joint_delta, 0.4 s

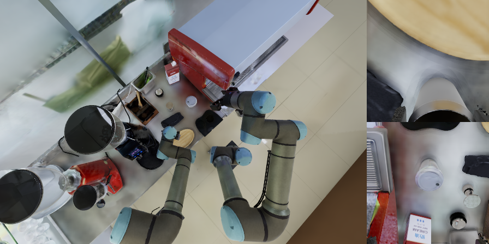R joints 45 -127 110 -95 -71 -41, 373 -390 441, 48 -1 -87, -1 100 -1, 87. L joints 33 -66 106 -131 -78 -87, 469 -54 59, 18 10 -98, -51 86 0, 63. Camera 297 -80 1177, 13 -12 -98, -67 -74 0

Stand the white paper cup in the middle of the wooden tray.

L496484493524500495515
